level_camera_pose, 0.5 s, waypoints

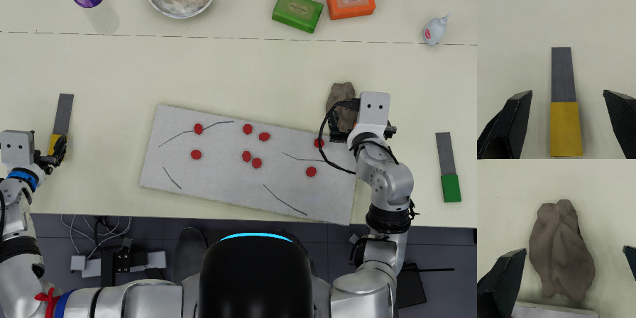R 230 867 265, 4 68 73, 100 2 -7, 81. L -369 860 218, 9 53 84, 100 -1 -10, 58. Camera 921, 0 98 20, 100 0 0
R558717316504568573600502493081 L408715305509553584600499490058

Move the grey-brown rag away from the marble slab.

R554717318504568573600501494082 L408715305509553584600499491060
